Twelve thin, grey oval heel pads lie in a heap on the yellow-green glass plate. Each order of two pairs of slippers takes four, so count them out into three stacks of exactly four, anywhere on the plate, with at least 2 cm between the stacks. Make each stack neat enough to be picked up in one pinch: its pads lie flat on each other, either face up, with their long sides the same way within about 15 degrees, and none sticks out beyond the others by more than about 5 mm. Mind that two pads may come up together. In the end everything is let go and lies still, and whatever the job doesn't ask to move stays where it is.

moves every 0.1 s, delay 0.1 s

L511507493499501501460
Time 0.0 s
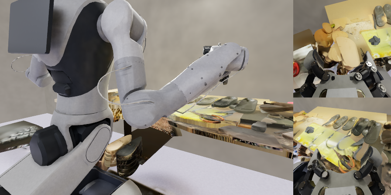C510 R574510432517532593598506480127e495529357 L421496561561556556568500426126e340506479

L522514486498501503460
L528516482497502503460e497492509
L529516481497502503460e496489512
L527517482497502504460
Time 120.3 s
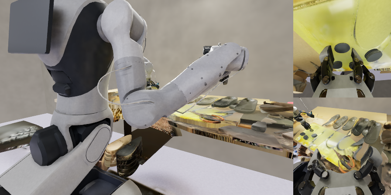C510 R574510432517532593598506480127e495529357 L499560526508600506568499426056e432455498

L500502500e496504504
L500501498
hold
hold
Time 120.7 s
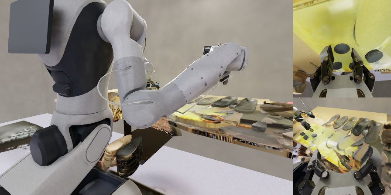C510 R574510432517532593598506480127e495529357 L500560525508599506567499426056e431456499

hold
hold
hold
hold
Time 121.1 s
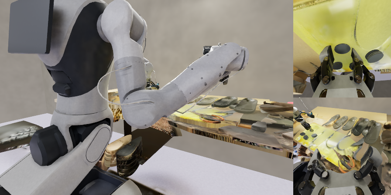C510 R574510432517532593598506480127e495529357 L499560526508599507568500426056e431457499

L500500500500500500475
L500500500500500500475
L500500500500500500484
L500500500500500500489
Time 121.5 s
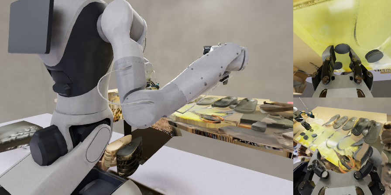C510 R574510432517532593598506480127e495529357 L499560526508599507568500426043e431456499

L500500500500500500489
L500500500500500500489
L500494500
L499488500
L497481498500494499490
L494478496500489500490
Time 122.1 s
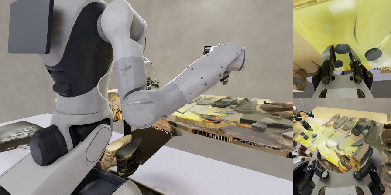C510 R574510432517532593598506480127e495529357 L498557526507599507569500428042e430454500

L492480495500487500490
L492483494500485500490
L491485494500484500490e487491510
L491486493500485500490e486493510
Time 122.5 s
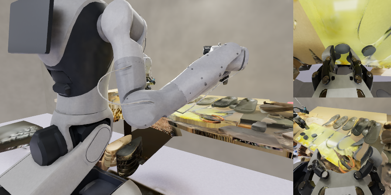C510 R574510432517532593598506480127e495529357 L494550524505599509583501445042e426447503

L491487491499485500490
L491487492499485500490
L491486493499485500490
L491486493499485500490
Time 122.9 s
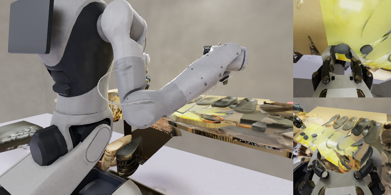C510 R574510432517532593598506480127e495529357 L489545521501600509595502469042e420444507

L496491495500492499490e496490501
L500496499e500493498
hold
hold
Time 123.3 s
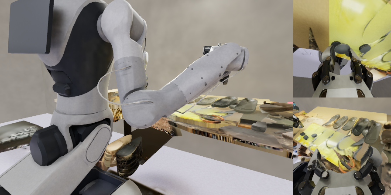C510 R574510432517532593598506480127e495529357 L488543520501600509597501476042e418442509

hold
L490508494
L481515490500500499490
L478516488
L485515491498500499490e496495501
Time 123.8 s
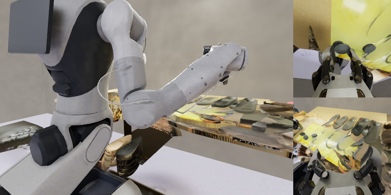C510 R574510432517532593598506480127e495529357 L483546518502599510597500476042e415443510

L491515494e504492496
L492513501
L495511499
L496509497
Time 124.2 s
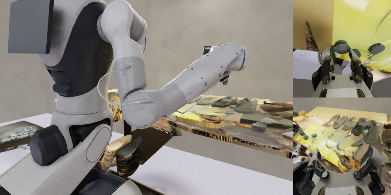C510 R574510432517532593598506480127e495529357 L480552516503600509597499476042e415442510

L497508497e509492493
L497507498e511488491
L496504503
L497504501
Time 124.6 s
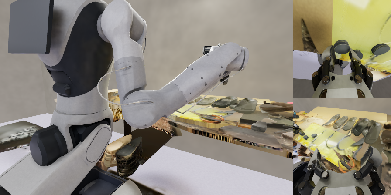C510 R574510432517532593598506480127e495529357 L478555515503600509597499476042e417440508

L499504499
L500505499e509494492
L500504499e509493492
L499500503
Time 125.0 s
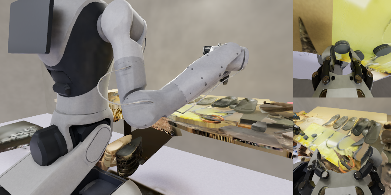C510 R574510432517532593598506480127e495529357 L478556514504600508597498476042e419440507

L500500502
hold
hold
hold
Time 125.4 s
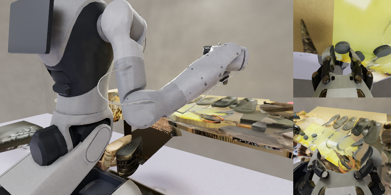C510 R574510432517532593598506480127e495529357 L478556515503600509597499476042e420439507

hold
L500500500500501500522
L500500500500501500522
L500499500500500500516
hold
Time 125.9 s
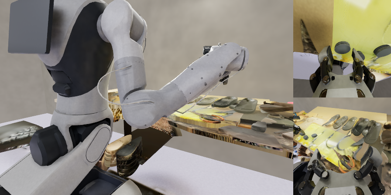C510 R574510432517532593598506480127e495529357 L478556515503600509597499475061e420439506

hold
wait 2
L500484500501505499500
L501469499503509498500
L505467498504513496500
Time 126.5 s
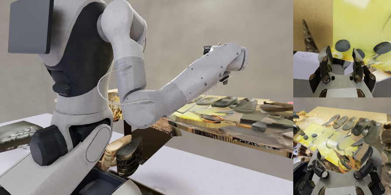C510 R574510432517532593598506480127e495529357 L478551515505599511595499469063e418434506

L507473495504517496500
L507477493505517497500
L508478493505517496500
L509480490505518496500
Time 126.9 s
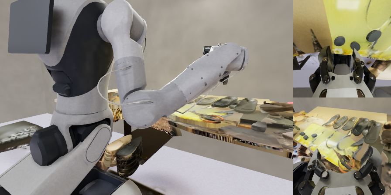C510 R574510432517532593598506480127e495529357 L481542513513598515586497448063e416425503

L510480490505518497500
L511480489505518497500
L511480489505518496500
L510480489505518496500
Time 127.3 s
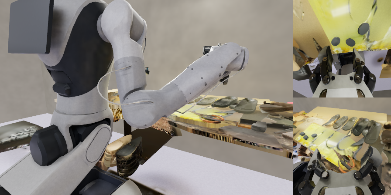C510 R574510432517532593598506480127e495529357 L486533509524595518566498425063e415417499

L509480490505517497500
L505488494502510498500
L502496497e497500502
hold
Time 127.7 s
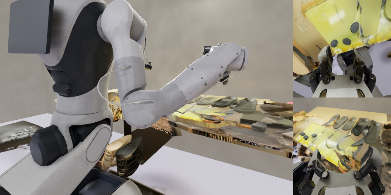C510 R574510432517532593598506480127e495529357 L489527507529594518553500415063e414413497

hold
hold
hold
hold
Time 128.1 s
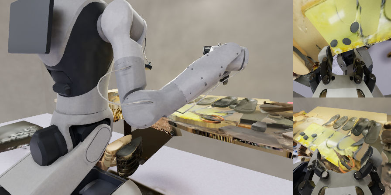C510 R574510432517532593598506480127e495529357 L489527507529594518553499415063e413414497

hold
hold
hold
hold
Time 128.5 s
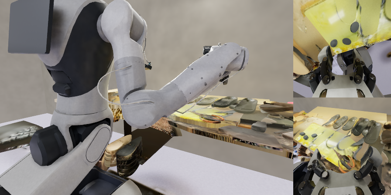C510 R574510432517532593598506480127e495529357 L489527507529594517553499415063e413414498

hold
hold
hold
hold
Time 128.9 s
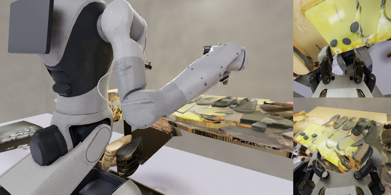C510 R574510432517532593598506480127e495529357 L489527507529594517553499415063e413414498

hold
hold
hold
hold
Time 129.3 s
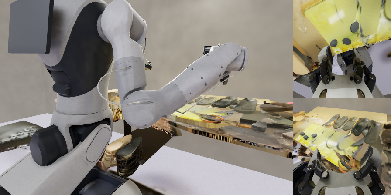C510 R574510432517532593598506480127e495529357 L489527507529594517553499415063e413414498

done
